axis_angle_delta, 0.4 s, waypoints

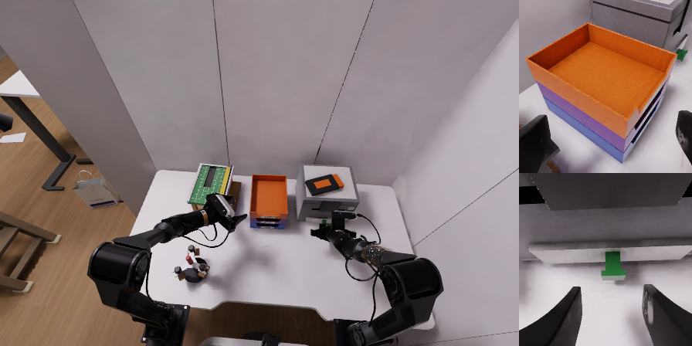R 356 -238 70, 64 3 -77, 4 -100 -1, 43. L 350 118 192, 59 -70 -40, -76 -65 0, 89. Camera -99 12 972, 62 4 -79, 8 -100 2

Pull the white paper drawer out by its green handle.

right position: 3.0 -0.1 -4.0; rotation: -0.95 0.25 -0.19 0.4; gripper: 4.4
left position: 0.0 0.0 0.0; rotation: 0.22 -0.62 -0.75 0.1; gripper: 9.0
